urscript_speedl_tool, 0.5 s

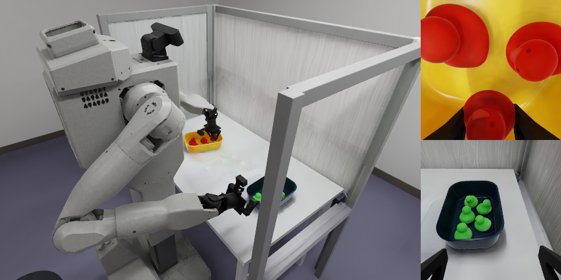R 161 780 729, 77 34 54, 58 -2 -81, 89. L 21 924 1380, 11 99 8, -58 0 81, 44. Camera 966, 0 56 83, 100 0 0

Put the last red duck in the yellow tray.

speedl(in_tool([0.000, 0.000, 0.000, 0.00, 0.00, 0.00]), a=5) # right
rq_move(3) # right
speedl(in_tool([0.009, 0.002, 0.010, 0.00, 0.02, 0.01]), a=5) # left
rq_move(88) # left
